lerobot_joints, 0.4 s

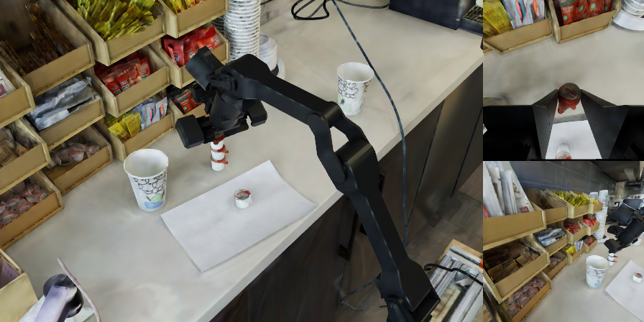R joints 0 125 126 -65 9 18, 518 -31 87, 42 -17 -89, -35 -94 2, 34. Camera -169 641 868, 50 -55 -66, -74 -67 0
{"j1.pos": -0.4, "j2.pos": 125.3, "j3.pos": 125.7, "j4.pos": -65.1, "j5.pos": 9.4, "j6.pos": 17.6, "grip.pos": 39}

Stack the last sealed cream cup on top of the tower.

{"j1.pos": -0.4, "j2.pos": 124.7, "j3.pos": 124.2, "j4.pos": -63.9, "j5.pos": 9.4, "j6.pos": 17.7, "grip.pos": 52}
